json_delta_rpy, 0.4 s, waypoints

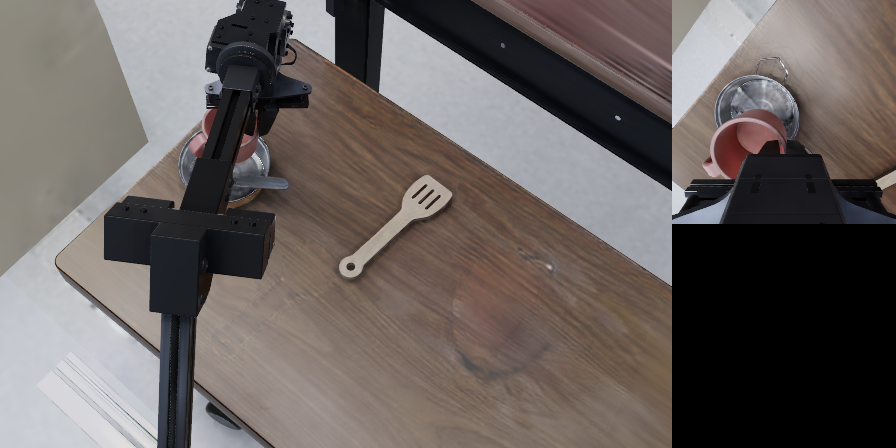R 358 256 110, -8 7 -99, 71 -70 -11, 7. Camera 14 -150 922, 34 29 -89, 66 -75 0

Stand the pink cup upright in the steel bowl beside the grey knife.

{"arm": {"position": {"x": 5.3, "y": 15.2, "z": -8.0}, "rotation": {"roll": -0.1, "pitch": -0.7, "yaw": 5.9}, "grip": 0.00}}
